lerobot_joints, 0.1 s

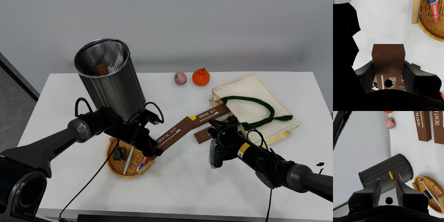R joints 24 94 -29 -15 -38 -62, 329 -70 232, 73 59 -35, -47 6 -88, 26. L joints -17 96 -53 -40 48 56, 272 114 185, 3 -52 -85, 73 59 -34, 44. Camera -9 7 851, 54 10 -84, 7 -99 -8
{"right_j1.pos": 24.0, "right_j2.pos": 93.9, "right_j3.pos": -28.8, "right_j4.pos": -15.0, "right_j5.pos": -37.8, "right_j6.pos": -61.8, "right_grip.pos": 26, "left_j1.pos": -17.0, "left_j2.pos": 95.5, "left_j3.pos": -52.9, "left_j4.pos": -39.8, "left_j5.pos": 47.9, "left_j6.pos": 56.2, "left_grip.pos": 44}

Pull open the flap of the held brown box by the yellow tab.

{"right_j1.pos": 24.9, "right_j2.pos": 95.8, "right_j3.pos": -30.2, "right_j4.pos": -13.2, "right_j5.pos": -38.2, "right_j6.pos": -69.2, "right_grip.pos": 27, "left_j1.pos": -17.0, "left_j2.pos": 95.5, "left_j3.pos": -52.9, "left_j4.pos": -39.8, "left_j5.pos": 47.9, "left_j6.pos": 56.2, "left_grip.pos": 42}
